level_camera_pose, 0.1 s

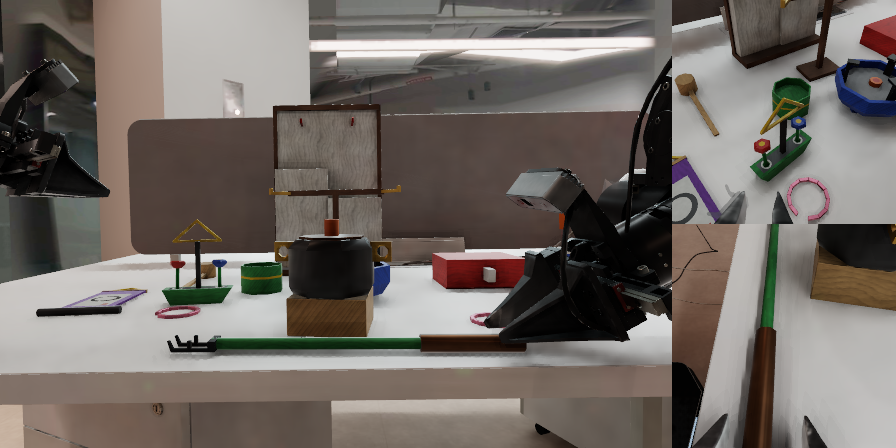R 141 95 345, -88 46 5, 5 -1 100, 35. L -264 -28 456, 56 34 76, 81 -1 -59, 14. Camera 118, 0 3 100, 100 2 0
R535524336412546505505499600035 L434493364556534576581499441014

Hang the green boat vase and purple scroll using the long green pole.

R535523335410544504505501600034
